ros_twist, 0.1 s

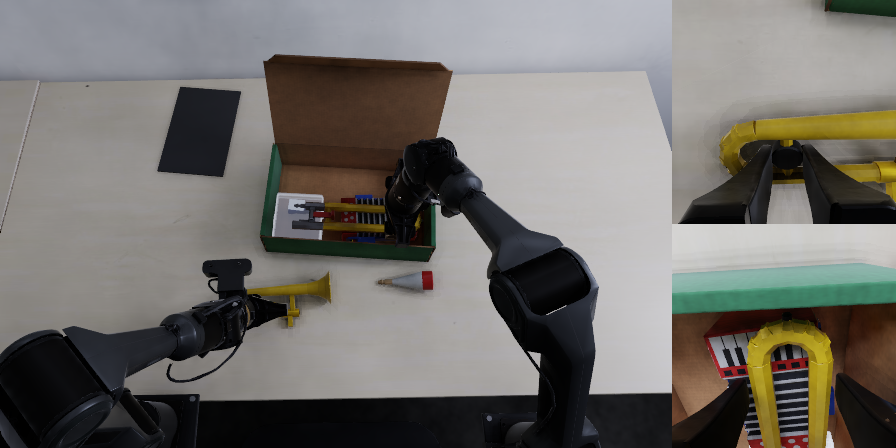R 383 -82 66, 0 16 -99, -100 1 0, 64. L 210 182 23, 33 3 -94, 10 -99 0, 22. Camera 9 -2 911, 39 3 -92, 5 -100 -1

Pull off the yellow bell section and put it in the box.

right_twist: {linear: {x: -0.007, y: -0.020, z: 0.119}, angular: {x: 0.05, y: -0.04, z: 0.06}}
right_gripper: {position: 0.064}
left_twist: {linear: {x: 0.000, y: 0.000, z: 0.000}, angular: {x: 0.00, y: 0.00, z: 0.00}}
left_gripper: {position: 0.000}
